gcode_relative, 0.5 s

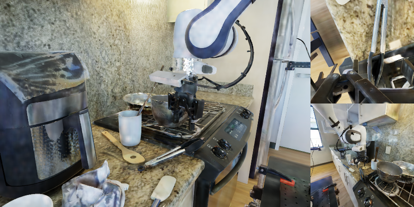R 451 1 127, 0 1 -100, 93 -37 -1, 70. Camera 209 551 355, 52 -81 -25, -84 -55 2

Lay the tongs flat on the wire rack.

G91 G1 X0.7 Y-0.1 Z-13.8 A-0.2 B0.2 C-1.6 S69.7
